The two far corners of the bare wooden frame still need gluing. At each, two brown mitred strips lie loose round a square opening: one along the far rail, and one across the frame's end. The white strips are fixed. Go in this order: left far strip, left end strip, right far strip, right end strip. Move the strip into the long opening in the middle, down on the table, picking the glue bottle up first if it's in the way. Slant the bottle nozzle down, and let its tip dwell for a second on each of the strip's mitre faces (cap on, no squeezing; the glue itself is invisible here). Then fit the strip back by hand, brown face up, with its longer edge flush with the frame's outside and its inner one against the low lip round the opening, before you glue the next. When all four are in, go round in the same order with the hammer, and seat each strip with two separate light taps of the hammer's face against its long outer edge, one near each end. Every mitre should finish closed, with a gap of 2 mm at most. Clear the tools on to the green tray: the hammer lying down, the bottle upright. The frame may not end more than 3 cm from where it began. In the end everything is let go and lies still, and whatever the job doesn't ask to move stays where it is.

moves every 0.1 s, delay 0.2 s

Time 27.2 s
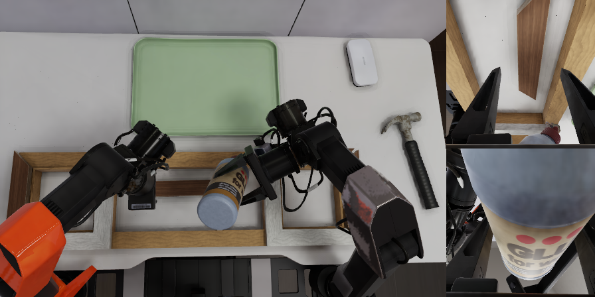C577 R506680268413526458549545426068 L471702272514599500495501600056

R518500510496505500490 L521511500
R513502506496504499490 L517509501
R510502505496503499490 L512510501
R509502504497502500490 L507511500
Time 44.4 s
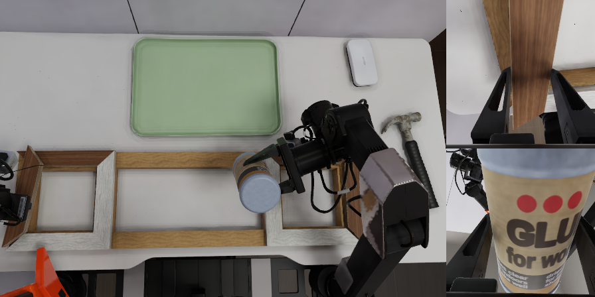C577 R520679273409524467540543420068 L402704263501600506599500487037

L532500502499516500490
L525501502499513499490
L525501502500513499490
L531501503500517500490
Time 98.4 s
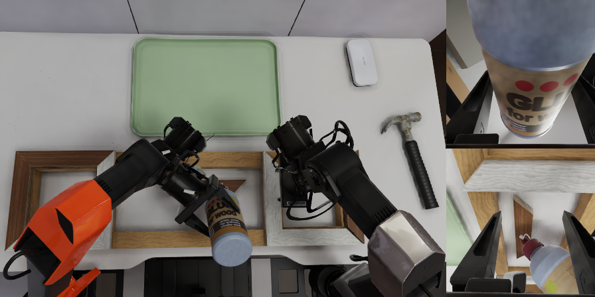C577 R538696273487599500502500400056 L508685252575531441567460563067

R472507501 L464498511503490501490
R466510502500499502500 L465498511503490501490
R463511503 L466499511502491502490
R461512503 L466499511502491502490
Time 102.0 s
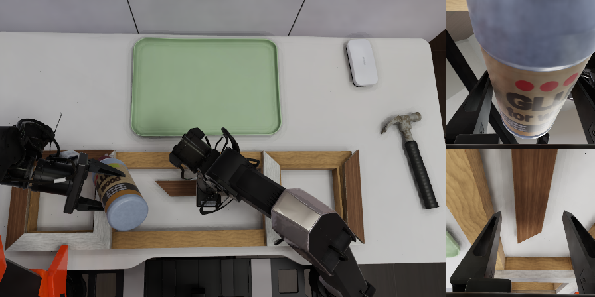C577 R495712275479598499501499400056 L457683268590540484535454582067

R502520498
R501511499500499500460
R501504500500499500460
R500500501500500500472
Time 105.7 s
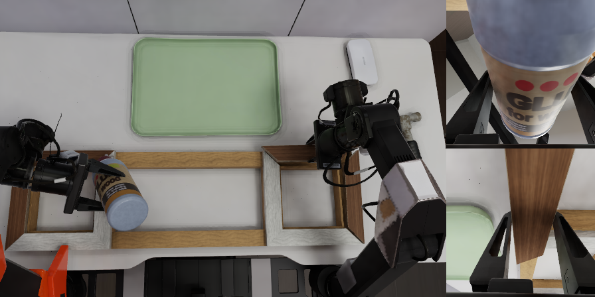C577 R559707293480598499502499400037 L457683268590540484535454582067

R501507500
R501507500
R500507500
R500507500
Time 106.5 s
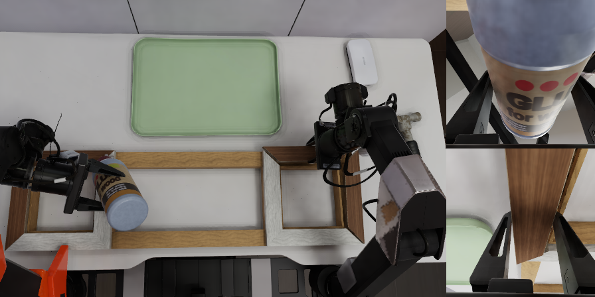C577 R560711294480598499501499400037 L457683268590540484535454582067

hold
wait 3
R501503497
R501505494500501500490
R501503491
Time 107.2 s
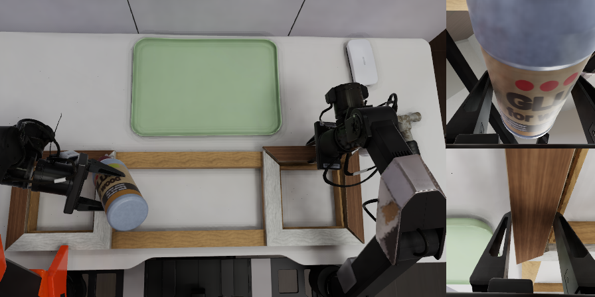C577 R560712294479598499501499400037 L457683268590540484535454582067

R501501490
R499501492
R497501494
R496501496
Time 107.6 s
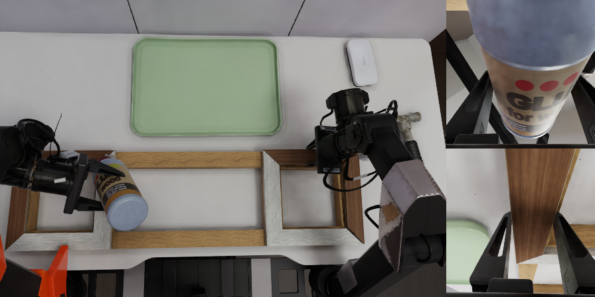C577 R560713292479598501501501400037 L457683268590540484535454582067

R495501496
R496501496
R499501496
R500501496
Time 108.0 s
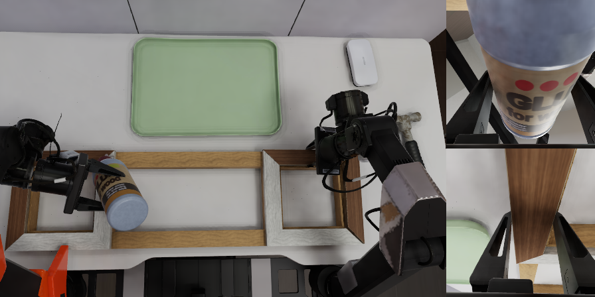C577 R560713292479598502500502400037 L457683268590540484535454582067

R501501496
R501501496498500500521
R500501496498499500521
R500501497499499499515
hold
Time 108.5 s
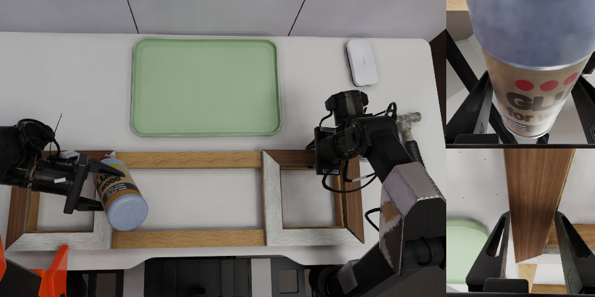C577 R560713291479598501500501400047 L457683268590540484535454582067

hold
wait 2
R501484501
R502468502500498500500
R506472501504490499500
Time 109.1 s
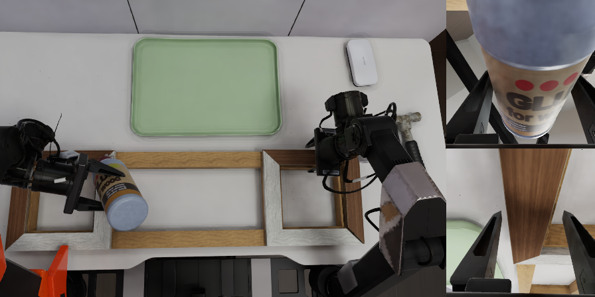C577 R560712290479598499500499400056 L457683268590540484535454582067

R510484495506484498500
R512494488505483497500
R512496486505482497500
R512497486505482497500
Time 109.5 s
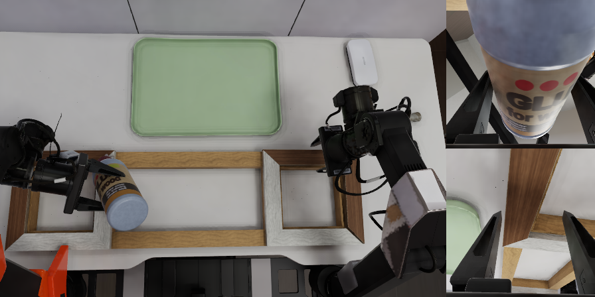C577 R562705289481598499518503402056 L457683268590540484535454582067

R513497488506482497500
R513498487506482497500
R512498487505482497500
R512497487505482497500
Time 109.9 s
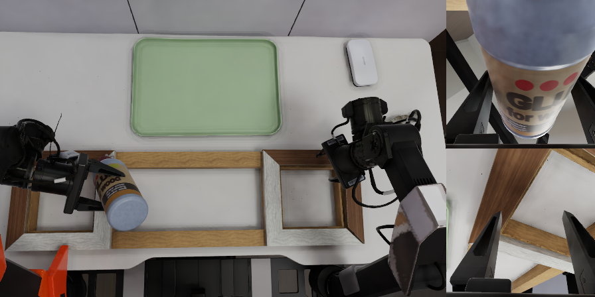C577 R567705284486599500546507411056 L457683268590540484535454582067

R513497488505482497500
R513497487504483497500
R512498487504483496500
R512498487504482496500
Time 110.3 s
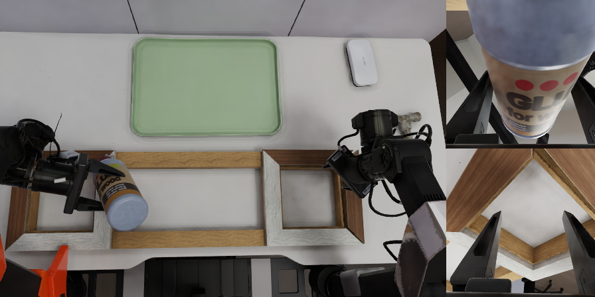C577 R572704279489599502569509428056 L457683268590540484535454582067

R512498487503481497500
R513498487503482497500
R513498487503482496500
R512498487503482496500
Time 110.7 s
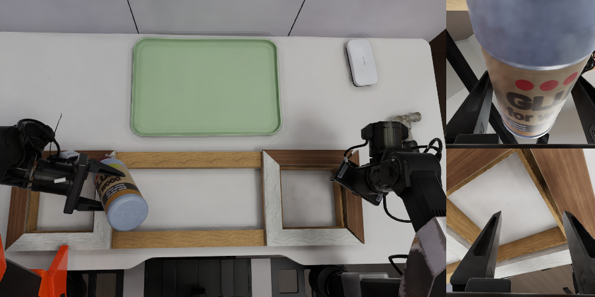C577 R576704273493600503587507451056 L457683268590540484535454582067

R511498488503484497500
R508498492502491498500
R507498494502493498500
R506499494501491498500
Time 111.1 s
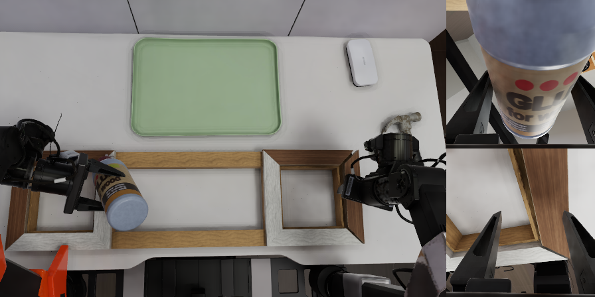C577 R581704268497600504597504475056 L457683268590540484535454582067

R506499494501491498500
R506499495501492498500
R506499495501493498500
R506499495501493498500
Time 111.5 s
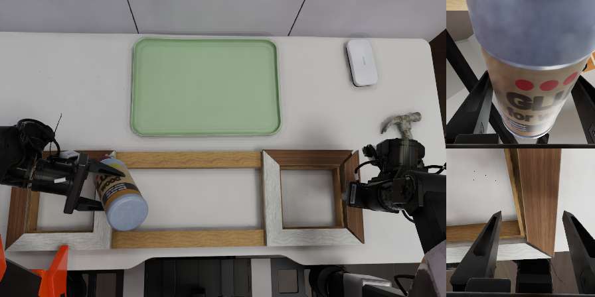C577 R583704266499600504599502488056 L457683268590540484535454582067

R505499495501494498500
R502499498
hold
hold
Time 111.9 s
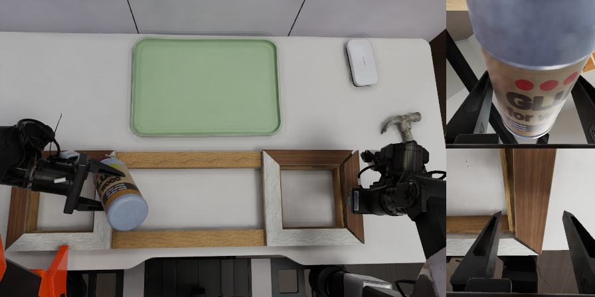C577 R585704264500600504600500497056 L457683268590540484535454582067

hold
R501509501
R501520501502501500500
R500522499
R500519498
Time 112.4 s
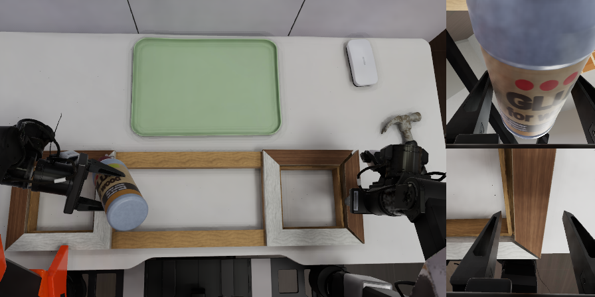C577 R585707265501600506600499497056 L457683268590540484535454582067

R500510499500500500460
R500504499499500500460
R500501500500500500472
R500501501500500500479
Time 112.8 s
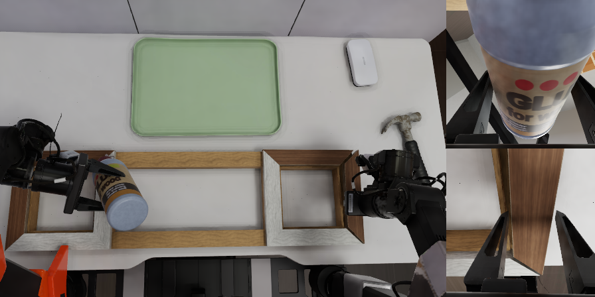C577 R585712264501600507600499497042 L457683268590540484535454582067

R500501501500500500479
R500501500500500500479
R500492500
R500483500
R500478501
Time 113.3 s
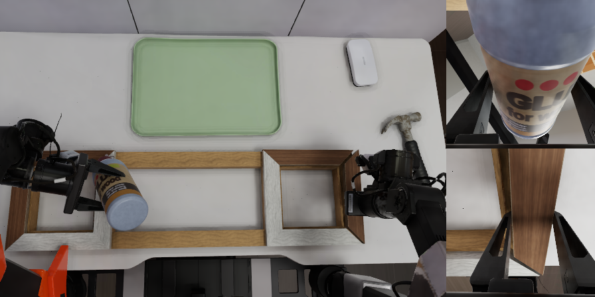C577 R585712264501600507600499497036 L457683268590540484535454582067

R500478503
R500486502
R501494501
R500498499
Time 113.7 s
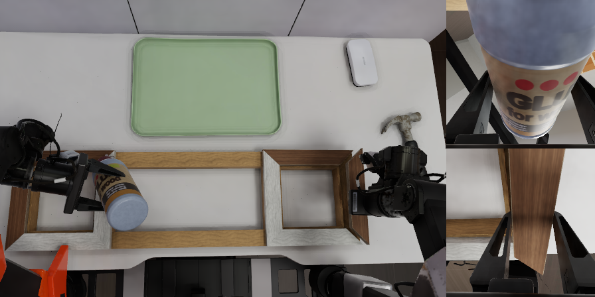C577 R585706264501600506600499497036 L457683268590540484535454582067

R500498499
R500498500
R500498500
hold
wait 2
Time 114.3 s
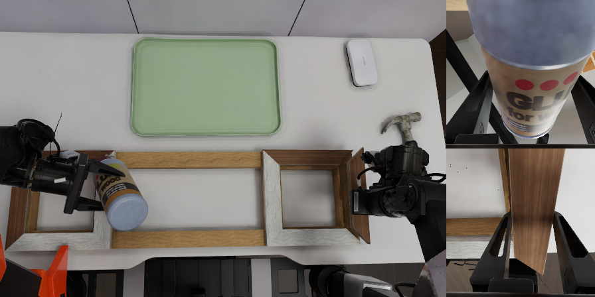C577 R585705264501600506600499497036 L457683268590540484535454582067

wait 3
R490500501499494500490
R479500502499489500490
R468500504499483501490
R464501505500480500490
R476501503500487500490
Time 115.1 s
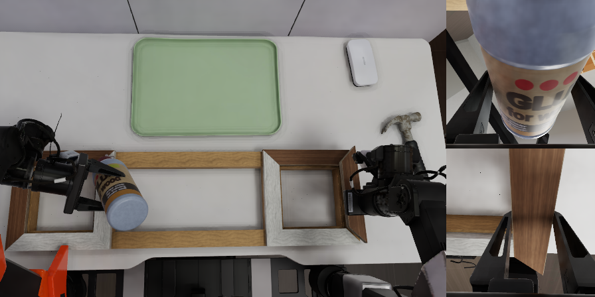C577 R580704264500600506600499506036 L457683268590540484535454582067

R475501503499487500490
R469501505499483500490
R475502503499487500490
R476502503499487500490
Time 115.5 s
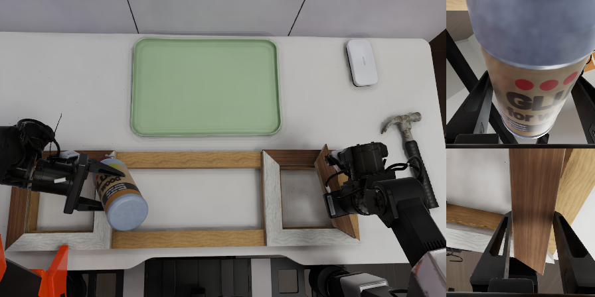C577 R569704265499600507596499527036 L457683268590540484535454582067

R469501504499483500490
R475501503499487500490
R475503503499487500490
R469502503499483500490
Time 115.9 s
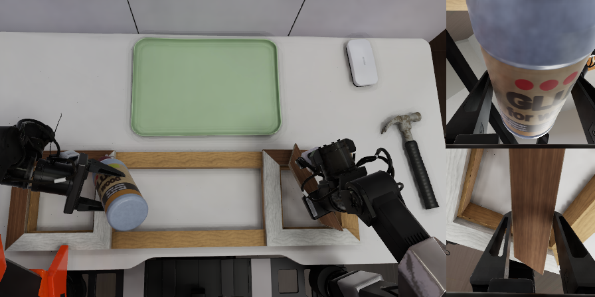C577 R559704267498600506589499545036 L457683268590540484535454582067

R475502502499487500490
R475503503499487500490
R469503504499483500490
R475502503499488500490
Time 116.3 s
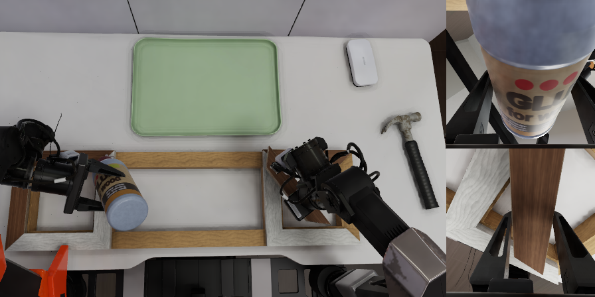C577 R550704267496600506581499559036 L457683268590540484535454582067

R475503502499488499490
R468503502499483499490
R474502502499487500490
R475504503498487499490
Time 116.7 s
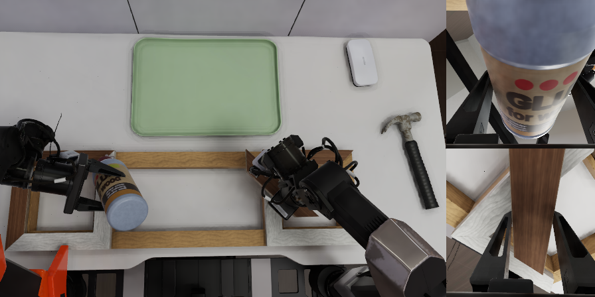C577 R539703268495600506567499575036 L457683268590540484535454582068

R469504503499483499490
R475503502499488500490
R475505502499488499490
R469504503499483499490
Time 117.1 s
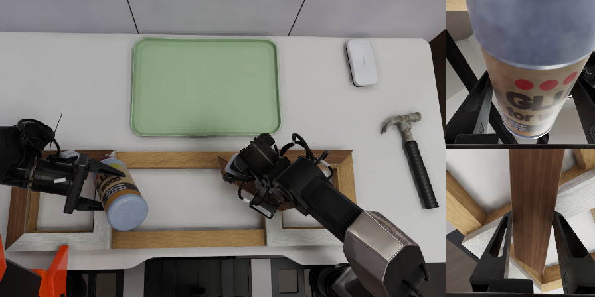C577 R529703269494600505550499586036 L457683268590540484535454582068

R474503502499488500490
R474505502498488499490
R468504503499483499490
R474504503500488501490
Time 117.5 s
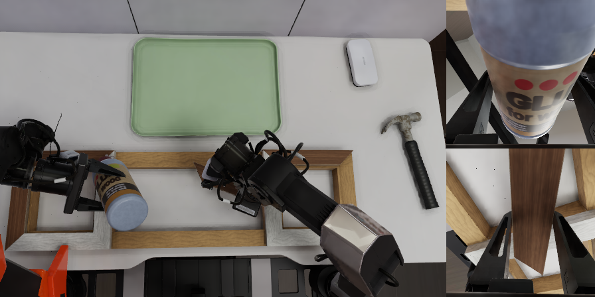C577 R520703270494600505536498593036 L457683268590540484535454582068

R474507501499488499490
R468505502498483499490
R473504502499488500490
R480521501499492499490
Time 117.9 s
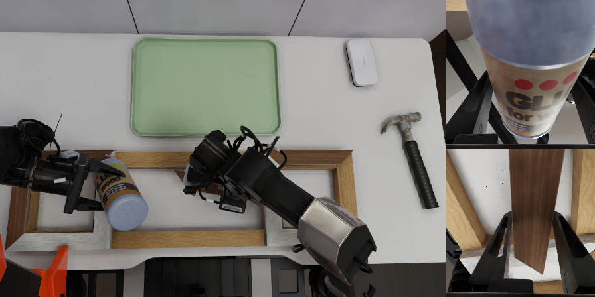C577 R510703271494600503515498599037 L457683268590540484535454582068

R482532500499491499490
R486525499499493499490
R494527498498497498490
R498532499
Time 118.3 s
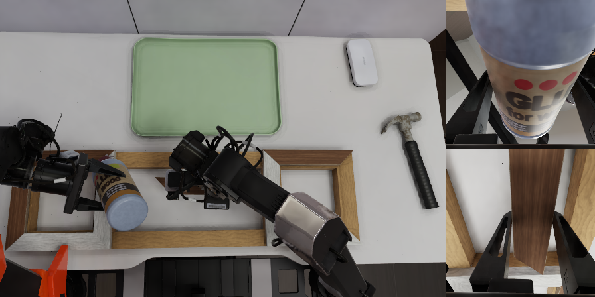C577 R501708272493600503501497600037 L457683268590540484535454582068

R500529497
R502521497
R500511498499500500521
R500505499500500500521
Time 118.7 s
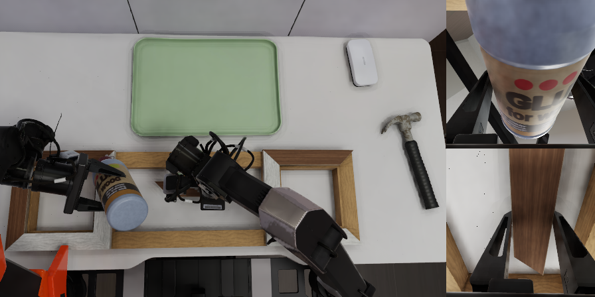C577 R501719272494600502500498600037 L457683268590540484535454582068

R500502499500500500516
R500501498
R499501498
R499501499
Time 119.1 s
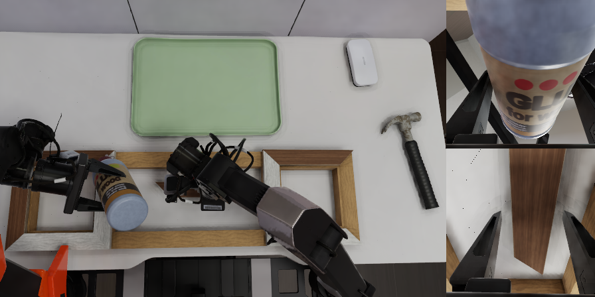C577 R501720272494600502500498600056 L457683268590540484535454582069

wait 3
R500487499
R500473499
R508466501
R517468501
R521472500
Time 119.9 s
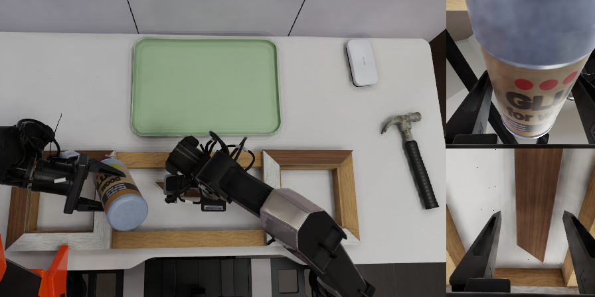C577 R501715272495600501500499600057 L457683268590540484535454582069

R528481502 L505502495500504500490
R534489501 L509504489499507500490
R540493499 L512506486497508500490
R540493499 L515508482496510501490
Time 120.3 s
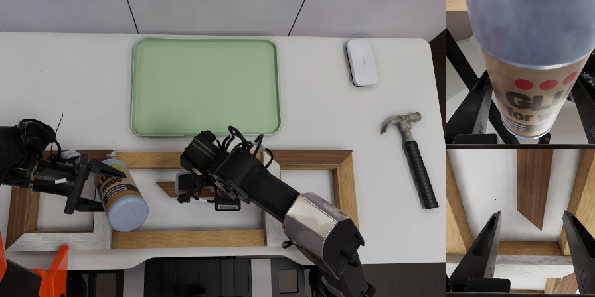C577 R510707272495600501499499600057 L458683267590540482537453580069

R539492499 L518509479497512501490
R539493500 L518509478497513501490
R539493500 L518509479497512501490
R539494499 L518509479497512501490
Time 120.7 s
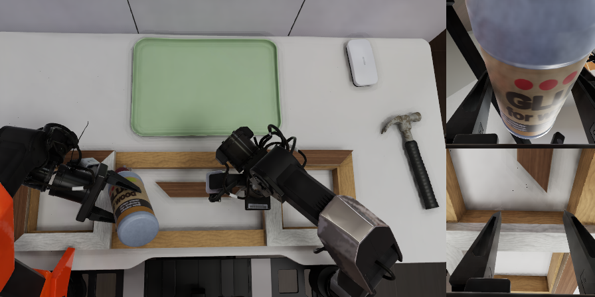C577 R525706272495600501498499600057 L464685260586539468548456576069

R538494499 L518509478497513501490
R536494499 L517510480497512501490
R531495499 L515510483497510501490
R526496499 L512509487497508501490
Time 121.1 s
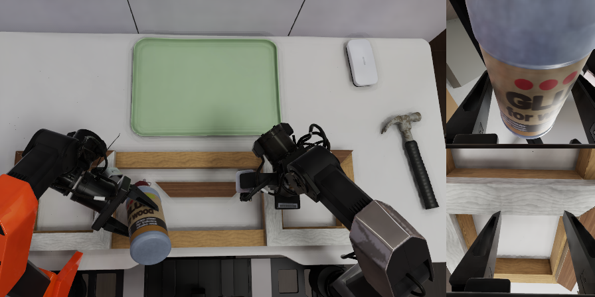C577 R539705272495600501498499600057 L471688252579539453560459568069

R521497500 L509507489498506501490
R515497500 L507505492498505501490
R512498500 L505507495499503500490
R511498499 L503509498
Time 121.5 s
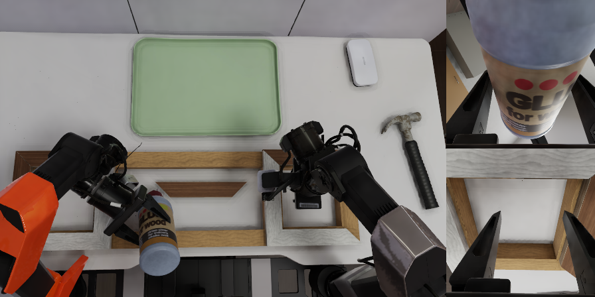C577 R549704272495600501499499600057 L476691247574538445567461563069

R510499499 L502508500
R509499499 L502507499
R509499500 L502507499499501501490
R509499500 L502508499
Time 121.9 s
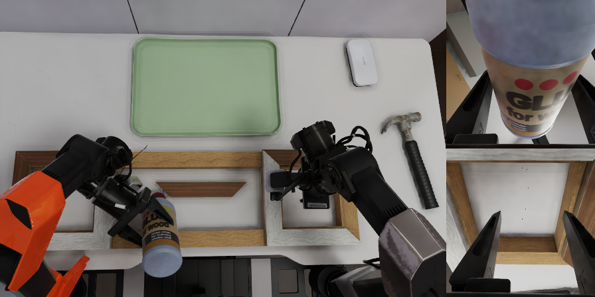C577 R552703272495600501499499600057 L477693246573538443568461562069

R508499500 L502507499
R504499499 L501505499
R502499499 L500502499
hold
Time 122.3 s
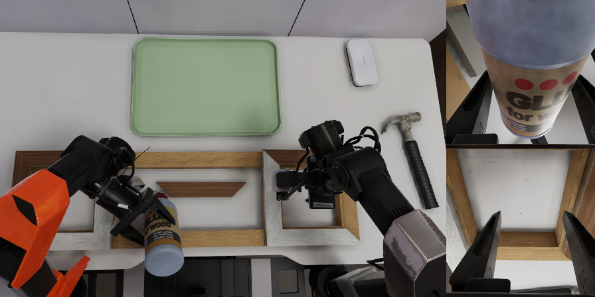C577 R555703272495600502499498600057 L477695246573538443569462562069

hold
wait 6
L503500502
L505500505
L506500508
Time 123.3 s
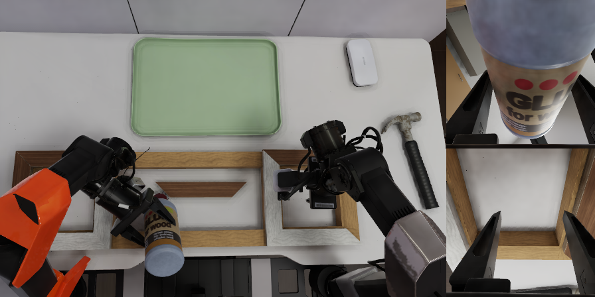C577 R555703272494600502500498600057 L477696246572538442569462562069

L506500508
L504500505
L502500502
hold
